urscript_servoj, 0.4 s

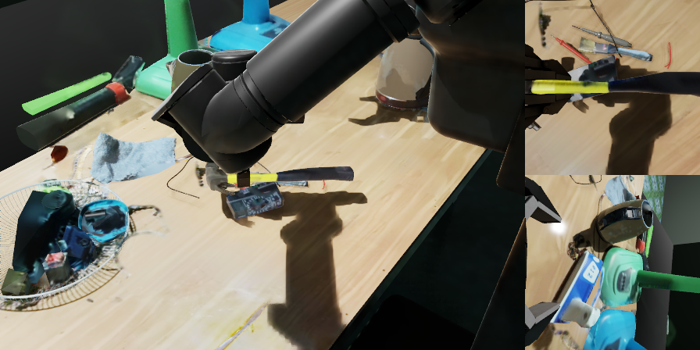R joints 9 -10 -15 -114 8 46 36, 453 -331 185, 76 21 -61, 27 -96 0, 107. L joints -43 33 -78 -92 -38 16 -75, 368 94 87, -3 0 -100, -72 69 2, 19. Camera -204 769 766, 49 -63 -61, -79 -61 1
servoj([0.1589, -0.1717, -0.2662, -1.9923, 0.1439, 0.8024, 0.6347]) # right
rq_move(0) # right
servoj([-0.7507, 0.5750, -1.3677, -1.6058, -0.6590, 0.2758, -1.3139]) # left
rq_move(209) # left

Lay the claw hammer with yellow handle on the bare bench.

servoj([-0.8475, 0.7046, -1.4183, -1.5086, -0.6232, -0.1862, -1.2156]) # left
rq_move(255) # left
